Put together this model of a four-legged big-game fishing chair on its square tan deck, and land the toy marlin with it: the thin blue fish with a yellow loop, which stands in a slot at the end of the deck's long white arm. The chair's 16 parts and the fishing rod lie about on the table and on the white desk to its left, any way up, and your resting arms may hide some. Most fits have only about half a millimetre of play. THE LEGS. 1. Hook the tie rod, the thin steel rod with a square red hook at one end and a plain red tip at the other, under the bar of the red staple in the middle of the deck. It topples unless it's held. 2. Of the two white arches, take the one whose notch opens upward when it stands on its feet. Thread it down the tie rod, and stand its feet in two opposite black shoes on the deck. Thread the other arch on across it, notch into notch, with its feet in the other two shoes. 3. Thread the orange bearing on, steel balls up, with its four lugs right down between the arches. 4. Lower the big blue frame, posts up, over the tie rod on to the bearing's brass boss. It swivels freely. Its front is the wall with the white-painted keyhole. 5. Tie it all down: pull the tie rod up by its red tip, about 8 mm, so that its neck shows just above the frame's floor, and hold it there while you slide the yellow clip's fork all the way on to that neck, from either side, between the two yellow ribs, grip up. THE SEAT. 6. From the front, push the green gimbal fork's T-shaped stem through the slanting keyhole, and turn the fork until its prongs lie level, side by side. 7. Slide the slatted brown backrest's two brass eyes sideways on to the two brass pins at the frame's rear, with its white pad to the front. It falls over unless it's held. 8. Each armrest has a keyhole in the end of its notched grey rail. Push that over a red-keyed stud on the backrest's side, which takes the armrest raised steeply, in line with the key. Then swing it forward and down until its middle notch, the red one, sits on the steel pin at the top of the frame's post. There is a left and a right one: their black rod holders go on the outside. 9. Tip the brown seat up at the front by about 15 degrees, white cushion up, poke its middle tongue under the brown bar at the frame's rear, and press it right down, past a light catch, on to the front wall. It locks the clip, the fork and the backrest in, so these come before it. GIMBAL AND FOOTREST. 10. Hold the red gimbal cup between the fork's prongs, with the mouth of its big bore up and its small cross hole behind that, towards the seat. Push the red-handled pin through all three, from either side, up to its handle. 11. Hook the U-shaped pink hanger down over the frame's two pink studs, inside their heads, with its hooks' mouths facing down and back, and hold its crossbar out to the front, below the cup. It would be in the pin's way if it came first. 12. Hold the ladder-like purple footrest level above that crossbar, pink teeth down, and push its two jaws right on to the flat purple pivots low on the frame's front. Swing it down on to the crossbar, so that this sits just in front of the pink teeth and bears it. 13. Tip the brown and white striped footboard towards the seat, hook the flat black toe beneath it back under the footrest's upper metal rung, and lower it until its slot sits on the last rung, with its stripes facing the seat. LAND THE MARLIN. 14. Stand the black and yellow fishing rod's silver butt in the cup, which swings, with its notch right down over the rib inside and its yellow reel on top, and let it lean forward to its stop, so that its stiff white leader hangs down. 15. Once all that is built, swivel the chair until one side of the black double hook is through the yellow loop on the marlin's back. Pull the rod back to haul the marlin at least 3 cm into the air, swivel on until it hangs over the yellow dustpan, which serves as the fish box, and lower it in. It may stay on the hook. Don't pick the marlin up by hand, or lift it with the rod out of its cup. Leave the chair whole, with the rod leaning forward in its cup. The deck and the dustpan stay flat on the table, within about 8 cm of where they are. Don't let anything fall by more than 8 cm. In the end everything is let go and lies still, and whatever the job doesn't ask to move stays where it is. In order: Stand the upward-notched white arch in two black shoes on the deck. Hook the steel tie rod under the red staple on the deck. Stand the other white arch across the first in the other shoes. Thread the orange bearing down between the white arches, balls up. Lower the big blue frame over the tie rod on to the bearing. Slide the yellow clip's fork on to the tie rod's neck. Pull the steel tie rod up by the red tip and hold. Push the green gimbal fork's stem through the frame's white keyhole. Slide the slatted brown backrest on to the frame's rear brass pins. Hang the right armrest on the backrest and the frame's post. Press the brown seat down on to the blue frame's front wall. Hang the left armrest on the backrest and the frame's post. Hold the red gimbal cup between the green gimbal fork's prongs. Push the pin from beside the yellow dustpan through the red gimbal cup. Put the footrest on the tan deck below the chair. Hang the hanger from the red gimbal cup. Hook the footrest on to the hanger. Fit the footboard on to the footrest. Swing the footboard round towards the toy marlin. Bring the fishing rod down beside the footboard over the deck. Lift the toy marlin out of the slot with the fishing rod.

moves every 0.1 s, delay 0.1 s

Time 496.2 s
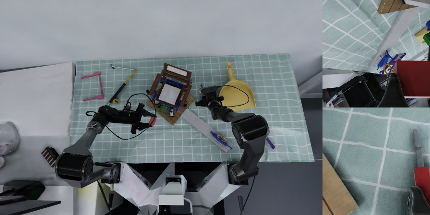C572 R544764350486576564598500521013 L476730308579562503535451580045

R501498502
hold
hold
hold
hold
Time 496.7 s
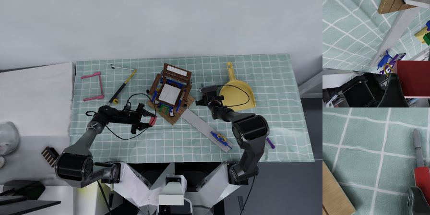C572 R544763350486575564598500521013 L476730308579562503535451580045

R502491498 L504506496
R503482497 L507513492501500499490
R506473495500501499490 L511522491
R508468492500501498490 L515529493502499501490
R508464487501500498490 L516524505
R508462482 L515517517
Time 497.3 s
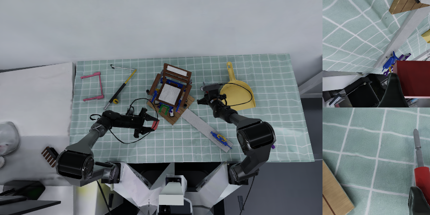C572 R546755349488575565598499520013 L479736304579561503535451580045

R505475484 L511509517
R505477481502498500490 L507503514
R506475476504497501490 L504501508
R507469473505496501490 L503500506
R505468470507494499490 L503500506
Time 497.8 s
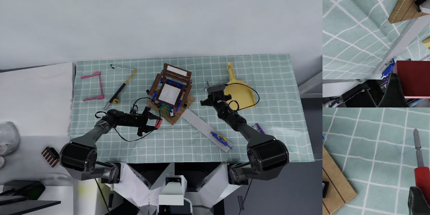C572 R548741343487571569598498521013 L481739307578562503535452580045

R503470467509493497490 L503501506
R502472464510493497490 L502500505
R497474462511491496490 L501500503
R493476462513489495490
R493481468511490495490
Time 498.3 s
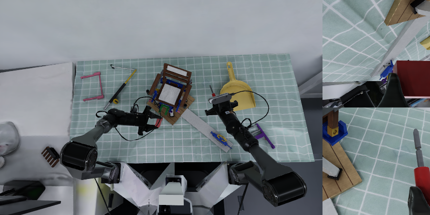C572 R549728331481561577595491530013 L482739308578562504535451580045

R491484467512489495490
R489484465514487495490
R492489473511491496490
R490491474511489495490
R487492472513487494490
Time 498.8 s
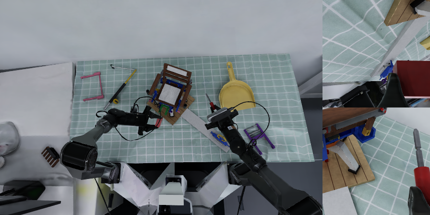C572 R544721318471548583588479542013 L482740308578562504535451580044

R482494471513484492490
R480497473513483490490
R478501478511484488490
R476504482510484486490
R473508486508485484490
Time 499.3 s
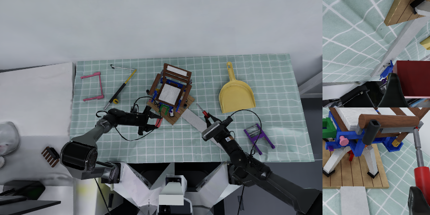C572 R536718308458539582574461556013 L482740308578562504535451580044

R471510489507486483490
R468516492506487480490
R468515494505488481490
R476510497504492486490
R480510497503493489490
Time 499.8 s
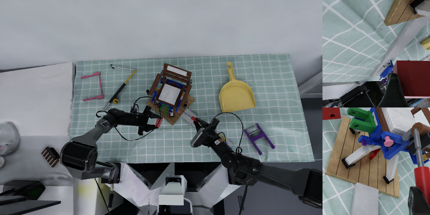C572 R523723305453544576548440564013 L482740308578562504535451580044

R483510498503495490490
R483510497503495491490
R484508498503495492490
R489505498502496494490
R491505498502497495490
